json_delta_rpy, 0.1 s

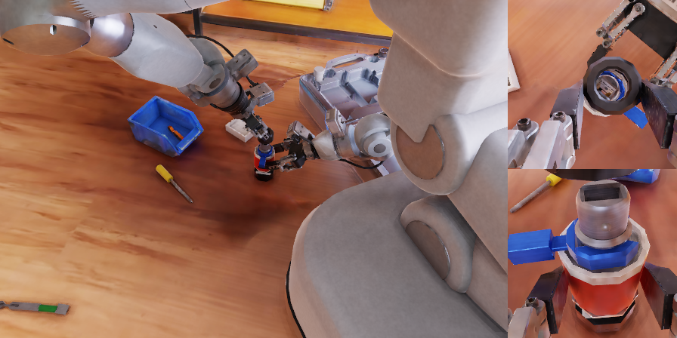R 320 164 59, 52 70 -49, 80 -59 0, 52. L 316 166 152, 6 -50 -86, -99 -11 0, 40. Camera -350 484 867, 60 -26 -75, -40 -92 0

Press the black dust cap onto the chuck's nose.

{"right": {"grip": 0.10}, "left": {"grip": 0.00}}
